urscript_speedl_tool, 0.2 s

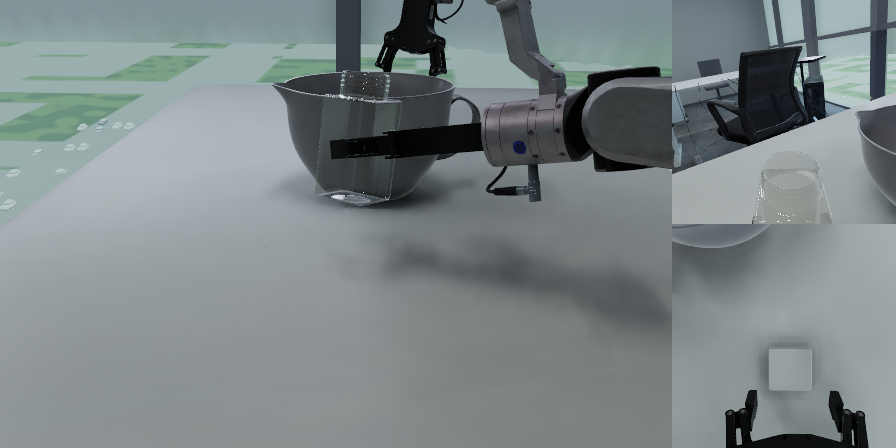R 106 207 1410, -15 96 -22, -83 0 56, 69. L 25 201 917, -85 19 50, 52 13 84, 57. Camera 313, 0 29 96, 100 0 0

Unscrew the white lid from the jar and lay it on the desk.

speedl(in_tool([0.000, 0.000, 0.000, 0.00, 0.00, 0.00]), a=5) # right
rq_move(0) # right
speedl(in_tool([-0.185, -0.005, 0.009, 0.03, -0.10, -0.47]), a=5) # left
rq_move(196) # left
